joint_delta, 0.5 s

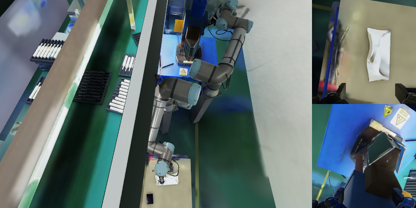R joints 44 -127 111 -95 -69 -42, 375 -281 424, 48 1 -88, 0 100 1, 87. L joints 230 -66 109 -132 -90 65, -513 479 34, 0 -1 -100, -97 26 0, 87. Camera -596 547 1321, 43 -16 -89, -35 -94 0

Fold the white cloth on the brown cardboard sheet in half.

L498498498502499498500
